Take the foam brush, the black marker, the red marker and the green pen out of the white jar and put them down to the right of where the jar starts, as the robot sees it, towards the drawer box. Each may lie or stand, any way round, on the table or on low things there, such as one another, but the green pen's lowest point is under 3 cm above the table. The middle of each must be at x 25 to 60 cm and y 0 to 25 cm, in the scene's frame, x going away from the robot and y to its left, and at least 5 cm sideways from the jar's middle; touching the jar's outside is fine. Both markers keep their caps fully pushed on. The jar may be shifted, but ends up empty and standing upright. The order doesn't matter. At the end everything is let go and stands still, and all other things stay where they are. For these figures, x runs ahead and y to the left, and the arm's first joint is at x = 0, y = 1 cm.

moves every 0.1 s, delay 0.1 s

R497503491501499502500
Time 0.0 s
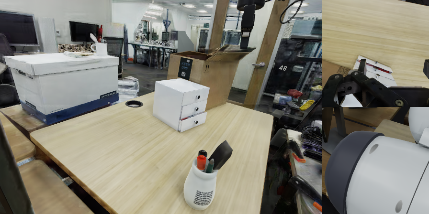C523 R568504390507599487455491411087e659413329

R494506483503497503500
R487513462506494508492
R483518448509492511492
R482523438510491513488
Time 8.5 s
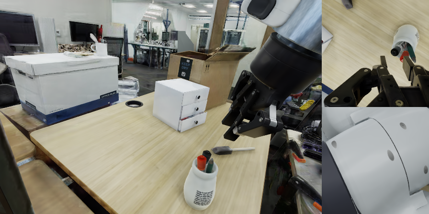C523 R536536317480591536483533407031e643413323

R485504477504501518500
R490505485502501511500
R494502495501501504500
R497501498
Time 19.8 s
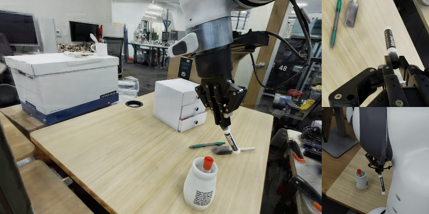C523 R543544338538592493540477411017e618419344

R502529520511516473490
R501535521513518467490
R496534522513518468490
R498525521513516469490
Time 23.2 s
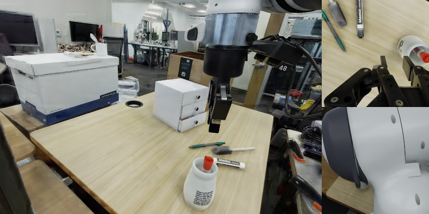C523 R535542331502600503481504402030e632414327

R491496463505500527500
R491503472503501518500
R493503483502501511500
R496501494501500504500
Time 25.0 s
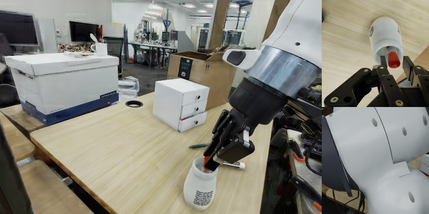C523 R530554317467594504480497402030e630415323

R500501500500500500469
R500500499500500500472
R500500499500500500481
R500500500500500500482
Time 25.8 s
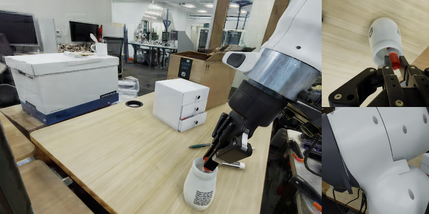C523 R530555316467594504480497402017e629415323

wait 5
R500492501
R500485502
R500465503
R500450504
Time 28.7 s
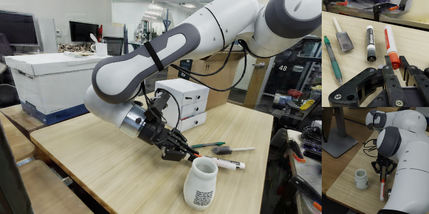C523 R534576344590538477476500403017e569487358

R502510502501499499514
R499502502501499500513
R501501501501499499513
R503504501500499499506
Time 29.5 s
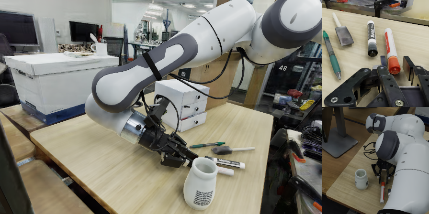C523 R535580345590537478476500403030e569491358

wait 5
R498494501501500503500
R497488501502500505500
R494471502503500511500
R492462502503500515500
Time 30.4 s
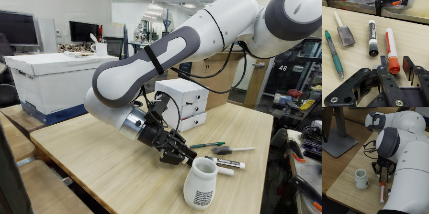C523 R533577346588542479477500403030e570484358

R489455506504500520515
R487455510505499521515
R484458515505498523533
R481459517505497524524
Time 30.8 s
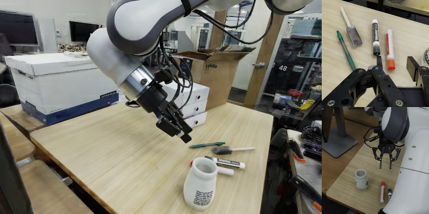C523 R526558349573567484479500402044e580456361

R483464516504497522536
R486467514504497519531
R491480509503498513527
R496488505502499508519
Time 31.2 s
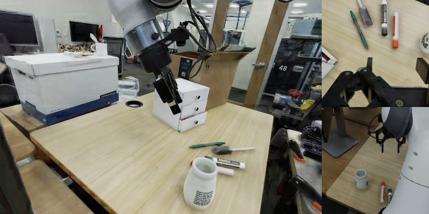C523 R518542356550586492483500401073e593437358

R500499501500500503510
hold
hold
hold
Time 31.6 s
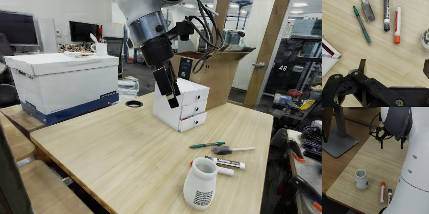C523 R517541357546588493484500401087e596434357

hold
hold
hold
hold
hold
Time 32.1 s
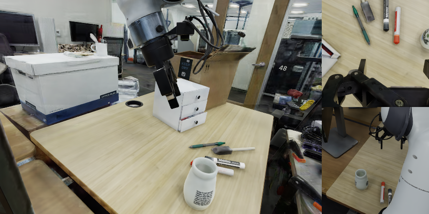C523 R517541357546589492483500401087e596434358

hold
hold
hold
hold
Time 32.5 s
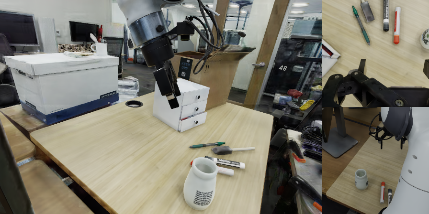C523 R517541357546589492483500401087e596434357

hold
hold
hold
hold
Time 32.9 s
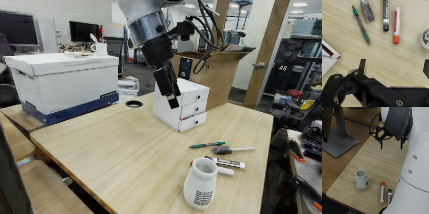C523 R517541357546589492483500401087e596434357

hold
hold
hold
hold
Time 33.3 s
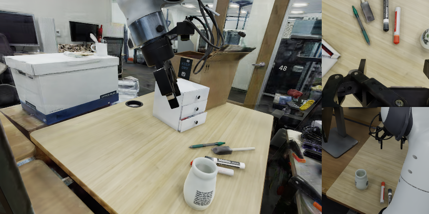C523 R517541357546589492483500401087e596434357

done
